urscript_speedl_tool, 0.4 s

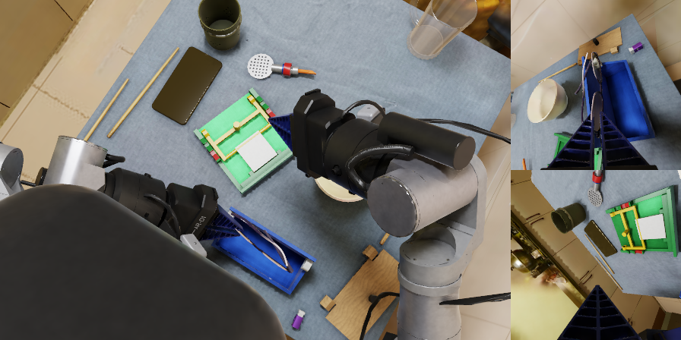R 30 674 193, -50 71 50, 11 63 -77, 0. L -31 767 26, 79 57 -23, -55 50 -67, 10. Camera 904, 0 99 17, 100 0 0

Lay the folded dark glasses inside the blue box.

speedl(in_tool([0.000, 0.000, 0.000, 0.00, 0.00, 0.00]), a=5) # right
rq_move(255) # right
speedl(in_tool([-0.016, 0.043, 0.037, 0.05, -0.09, -0.18]), a=5) # left
rq_move(255) # left
